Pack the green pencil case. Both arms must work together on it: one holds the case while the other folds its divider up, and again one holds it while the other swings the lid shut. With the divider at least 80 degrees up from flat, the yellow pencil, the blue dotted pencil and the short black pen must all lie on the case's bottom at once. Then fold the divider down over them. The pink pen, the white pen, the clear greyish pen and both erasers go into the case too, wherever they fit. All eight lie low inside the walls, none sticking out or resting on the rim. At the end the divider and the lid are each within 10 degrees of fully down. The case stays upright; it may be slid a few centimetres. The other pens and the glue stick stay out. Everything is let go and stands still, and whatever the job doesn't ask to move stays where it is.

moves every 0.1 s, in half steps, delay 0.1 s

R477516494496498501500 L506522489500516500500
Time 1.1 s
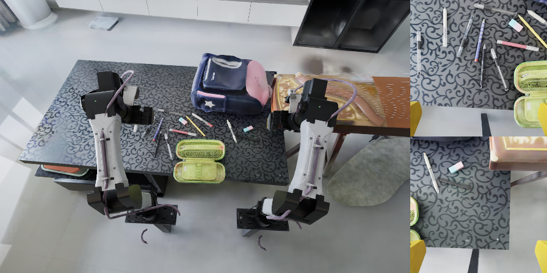C559 R574664361502590543600502493094 L436660367503588548600499495094

R454534486491498504500 L514544478502532498500
R437542478489498504500 L522554469505548497500
R435536478493502505500 L526546466511556496500
R437534478495504503500 L530544469513562496500
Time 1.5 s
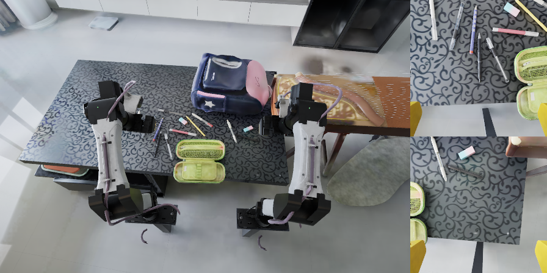C559 R565671358497593536600504498094 L437669363510590543599497483094

R439536479493506505500 L534546470515564497500
R441538479491506504500 L536548472515566497500
R440538481491508504500 L534546472515566497500
R438538481493508505500 L533544474517566495500
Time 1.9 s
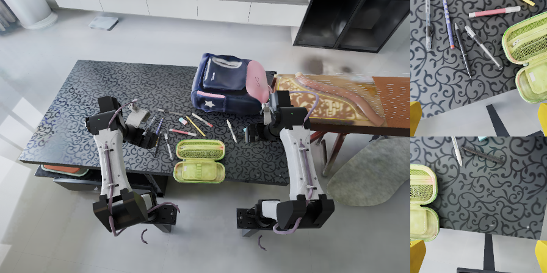C559 R553679355494596529600506500094 L440680357524589539590494457094

R439538479493508505500 L531544473517566495500
R441538479493508505500 L531544473519564495500
R440538481493508505500 L531546475519564495500
R438538481493508505500 L531546475519564493500
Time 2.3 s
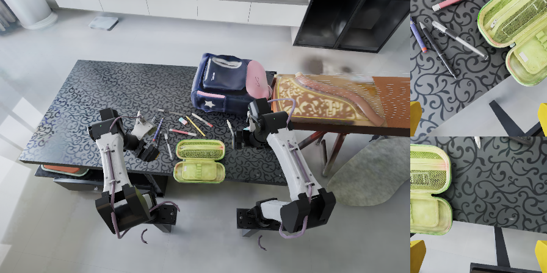C559 R542687351491597522600509502094 L443691351538588530574492433094

R436540480491508504500 L529546475519564493500
R436542482489508504500 L527550474519562493500
R436546482487506504500 L527554474518562493500
R436548482487506506500 L525554476518562493500
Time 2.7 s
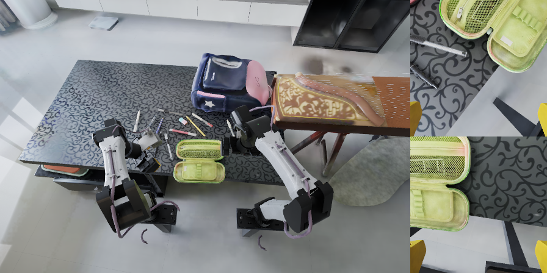C559 R531694347489598516599511503094 L447701346548586520551492414094

R434548482487506506500 L522554478518560493500
R431548479486506508500 L522550482516560493500
R429548477484504507500 L521544484516560491500
R433544476484504507500 L525554488516544491500
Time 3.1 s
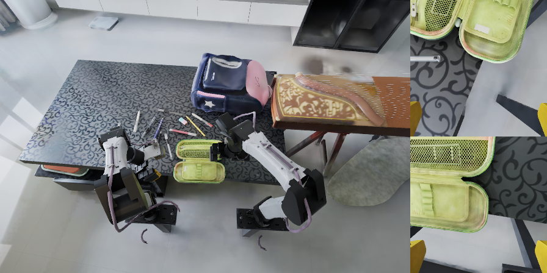C559 R519704344488599509599512503094 L450711340555583505521492403094

R437542478486504508500 L530566491514530488500
R450532483488504508500 L532558492510516488500
R455534482487504506500 L543542496506508479500
R456536484489504506500 L552528503507504475500
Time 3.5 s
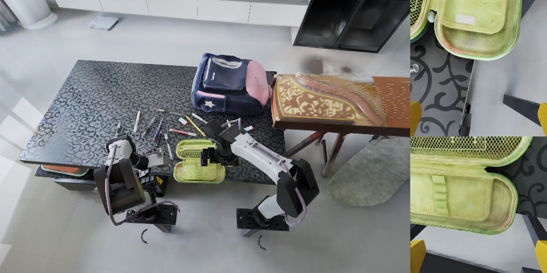C559 R511710341485599503599515503094 L452722339557582503510497401094

R456538484489502506500 L554520506505502472500
R472524487491502504500 L542508504502500478500
R479522490493502503500 L532498504501498482500
R483522493 L525496507503498484500
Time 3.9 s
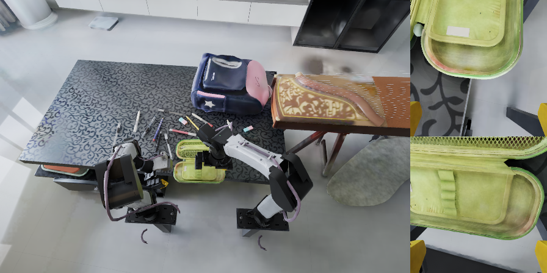C559 R506715340484599499599516502094 L458727339563577503507498400094

R485526493 L523496506502498486500
R487524492 L520496504500498488500
R489520494 L518496503502500488500
R491512494 L515496505502500490500
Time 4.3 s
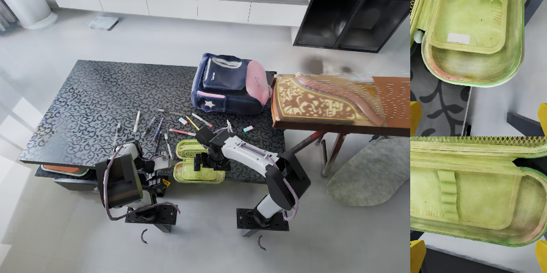C559 R504718339483599499599517502094 L459727339566575503508498400094

R492514497 L517496505502500490500
R492516497 L517496505502500490500
R492520497 L518496503502500490500
R495514495 L516496503502498490500
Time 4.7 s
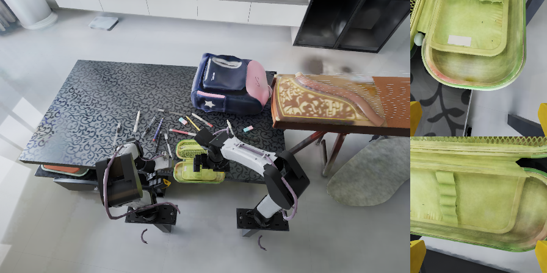C559 R504721339483599499599517502094 L460727339566575503507498400094

R494508497 L514496502502498490500
R494502497 L512494502501500492500
R492502499 L511494504501500492500
R492502499 L511494506503500492500
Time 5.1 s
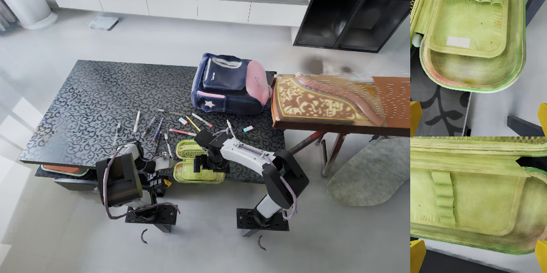C559 R504722339484599498599516502094 L461728339567574503508498400094

R492502499 L509494504501500494500
R494500497 L506496501
L504498501
hold
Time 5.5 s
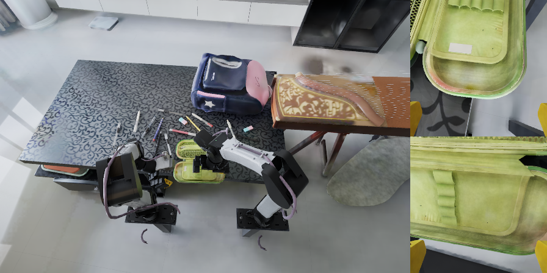C559 R503722338483599498599517501094 L462727340569572504508498400094

hold
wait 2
R500512502 L504502501500500498500
R502522502 L510504502501500496500
R504530501 L514506501501498492500
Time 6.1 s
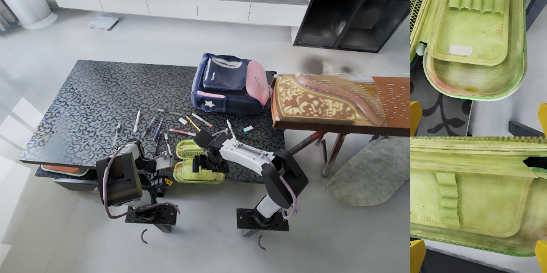C559 R502723339482598499598518501094 L462727340570572504507499400094

R507530497 L517506497499498492500
R506520499 L513504496497498493500
R506518499 L513502498497498493500
R504518501 L514502501499498494500
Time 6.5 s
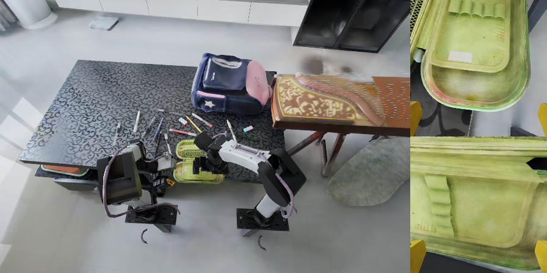C559 R503726339482598498598518501094 L464728340572570505508499400094

R504518499 L513502498499500494500
R502516498 L513502498497500493500
R500516500 L514504499499500494500
R500516500 L513502498499498494500
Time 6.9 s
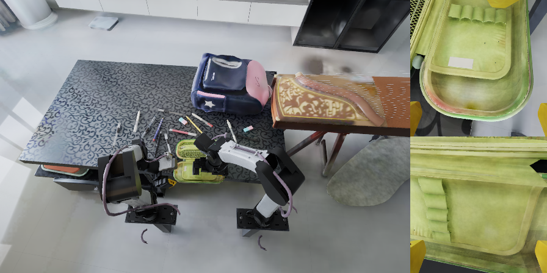C559 R503729339482598498598518501094 L466729341573568505508499400094

R500512498 L511500496499498494500
R501508496 L506500499
R500506498 L504500499
R502504498
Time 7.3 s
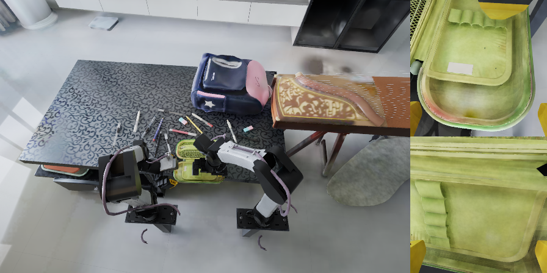C559 R502730339482598498598518501094 L468729341575566505508499400094

R502504498
R502504498
R502504498
R502504498
hold
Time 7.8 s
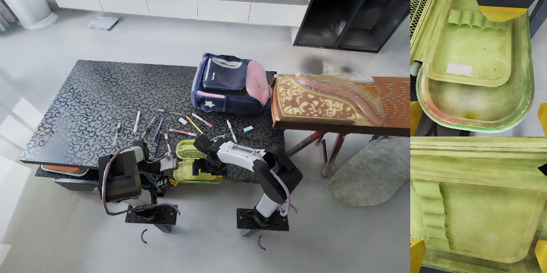C559 R502731339483598498598517501094 L468729340575565505508498400094

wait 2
L500500500500500500495
L500500500500500500495
L500500500500500500495
L500500500498500500495
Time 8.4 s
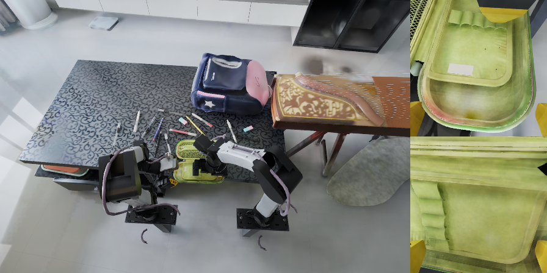C559 R502731339483598498598517501094 L468729340575565506508499400089

L500500498498500500495
L500500500500500500495
L500500502500500500495
L500500500500500500495
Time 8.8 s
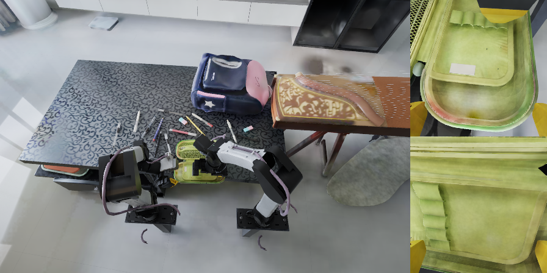C559 R502731339483598498598517501094 L468729340576565506508499400084

hold
hold
hold
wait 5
L498502500500500502513
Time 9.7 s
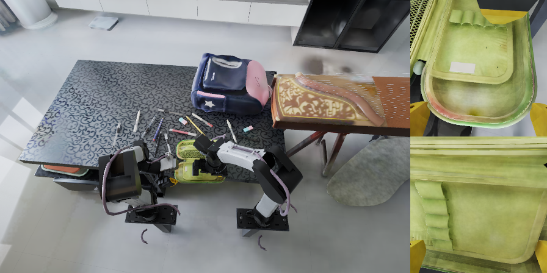C559 R502731339483598498598517501094 L468729340576565506509499400081

L498502500500500502513
L500500500500500502507
hold
hold
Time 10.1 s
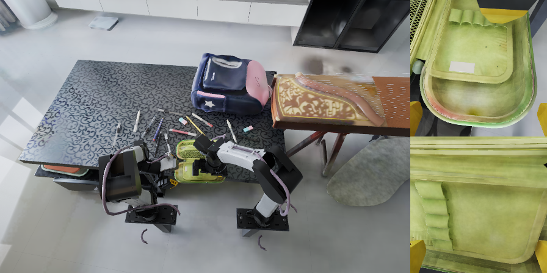C559 R502731339483598498598517501094 L468729340576565505508498400093

hold
L502500502
L506500501
L508498501
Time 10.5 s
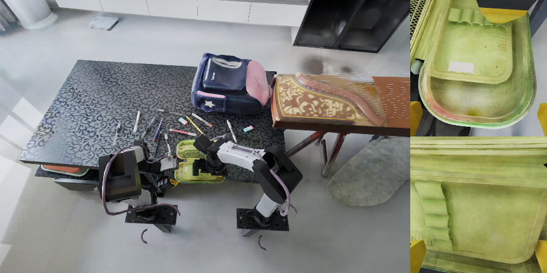C559 R502731339483598498598517501094 L468729340575566505508498400093

L508498499
L506498501
L504498501
hold
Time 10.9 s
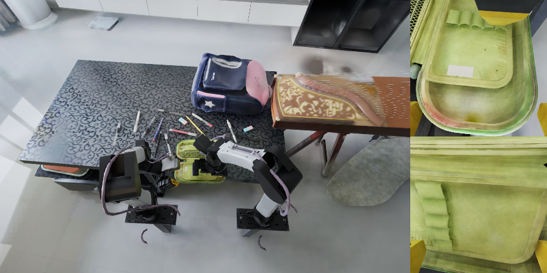C559 R502731339483598498598517501094 L469729340575566504508497400093

hold
hold
hold
hold
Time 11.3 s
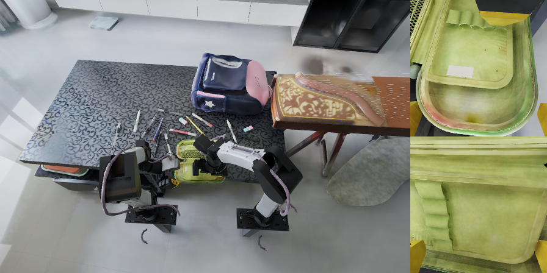C559 R502731339483598498598517501094 L469729340575566505509497400093

hold
L500498502500500498495
L500498500500500498495
L500498500500500498495
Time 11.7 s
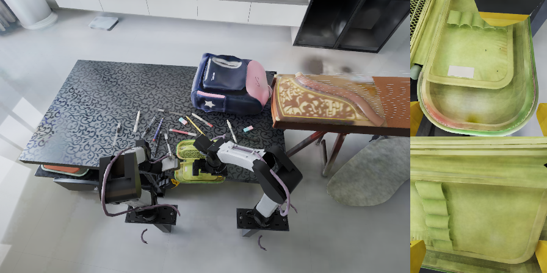C559 R502731339483598498598517501094 L469729340575566505509498400091

L500498502500500498495
L500498502500500498495
L500498502500500500495
L500500502500500500495
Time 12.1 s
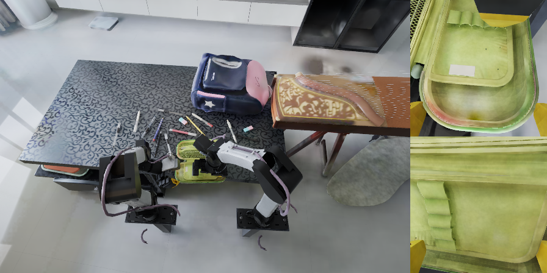C559 R502731339483598498598517501094 L470729340575566505509498400087

L500500502502500500495
L500500502500500500495
L500500500500500500508
hold
